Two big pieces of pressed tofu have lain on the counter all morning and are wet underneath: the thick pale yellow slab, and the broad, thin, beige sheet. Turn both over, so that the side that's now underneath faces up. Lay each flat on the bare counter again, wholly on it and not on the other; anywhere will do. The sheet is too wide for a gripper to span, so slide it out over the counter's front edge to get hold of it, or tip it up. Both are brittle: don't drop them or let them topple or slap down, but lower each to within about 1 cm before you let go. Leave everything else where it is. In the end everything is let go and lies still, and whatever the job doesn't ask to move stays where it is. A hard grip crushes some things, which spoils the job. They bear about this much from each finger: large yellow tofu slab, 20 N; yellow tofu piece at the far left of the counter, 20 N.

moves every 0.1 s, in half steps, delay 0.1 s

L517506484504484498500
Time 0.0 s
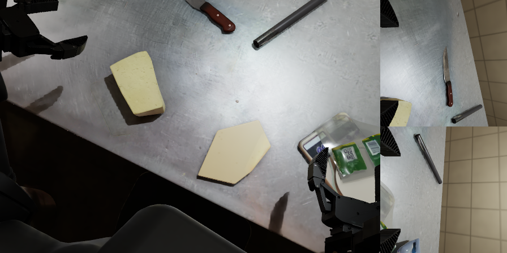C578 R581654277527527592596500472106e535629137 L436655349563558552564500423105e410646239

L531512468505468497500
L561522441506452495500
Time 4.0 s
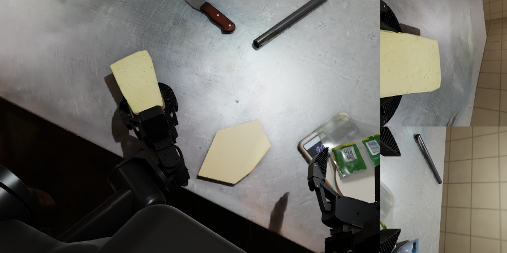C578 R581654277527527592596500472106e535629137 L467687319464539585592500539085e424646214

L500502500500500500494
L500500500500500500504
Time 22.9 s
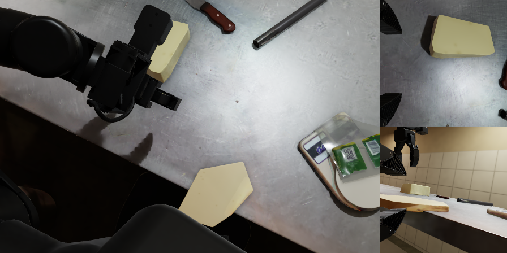C578 R516684230498498600513599502053e554622132 L479663309513596524588500453089e391570298

R511538491493498519500
R516530492490498502500
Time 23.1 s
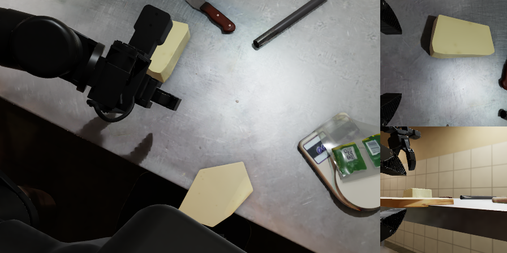C578 R515686230497496600500600504053e555623133 L479663309513596524588500453089e391570298

R516526491490500498500
R517524490490500498500
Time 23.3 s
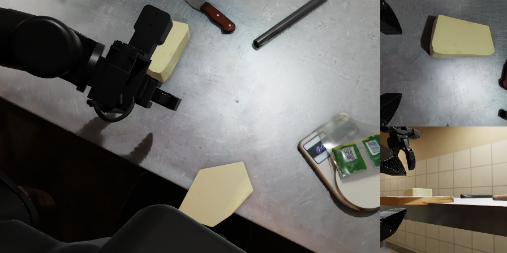C578 R515687230496496600499600504053e555624134 L479663309513596524588500453089e391570298

R517524490490500498500
R517526490490500498500
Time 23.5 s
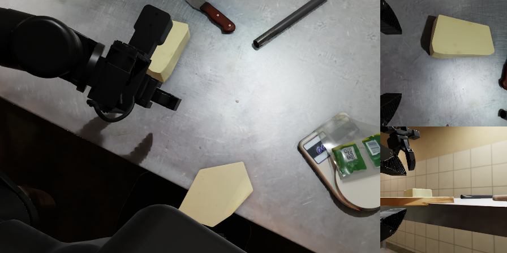C578 R516687230496497600499600503053e556624134 L479663309513596524588500453089e391570298

R510516493495500498500
R506510495
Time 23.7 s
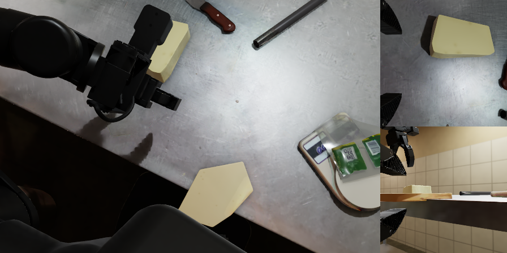C578 R517689230496498600499600502053e556623134 L479663309513596524588500453089e391570298

R505506496
R504504498
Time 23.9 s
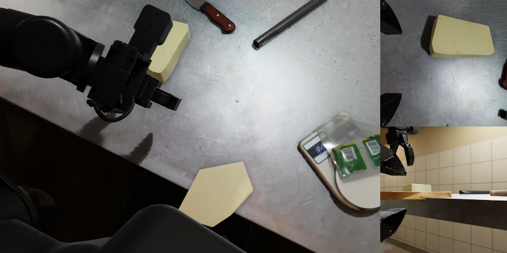C578 R517689229496499600500600501053e557623134 L479663309513596524588500453089e391570298

hold
hold
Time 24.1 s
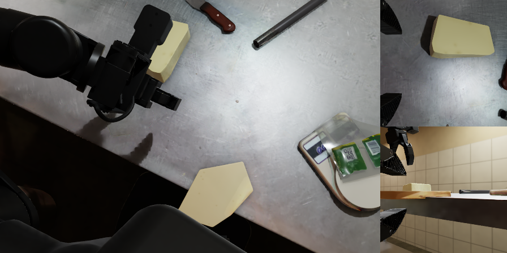C578 R517689229496500600500600500053e557623134 L479663309513596524588500453089e391570298

hold
R499502516500500500495
R496502535500500500495
R495498551500500500490
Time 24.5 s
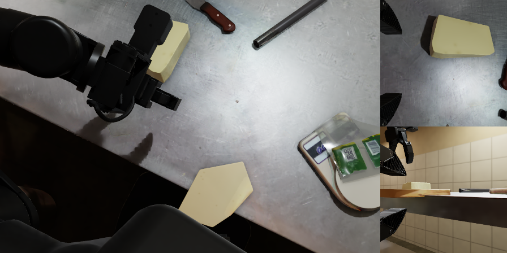C578 R517690231496501600500600499051e557624134 L479663309513596524588500453089e391570298

R495496557501500502490
R495494555503500501490
